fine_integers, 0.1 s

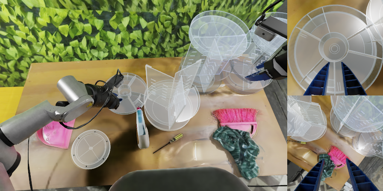R 396 -338 343, 29 12 -95, 61 -79 9, 49. L 494 108 26, 36 -38 -85, -72 -69 0, 27. Camera 128 5 754, 46 -3 -89, -6 -100 0
39574,-33753,34331,-29132,-10200,-4951,4949,49447,10814,2624,26005,-11158,7385,2653

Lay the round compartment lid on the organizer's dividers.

39564,-33753,34324,-29133,-10179,-4938,5025,49503,10829,2587,25989,-11150,7378,2190
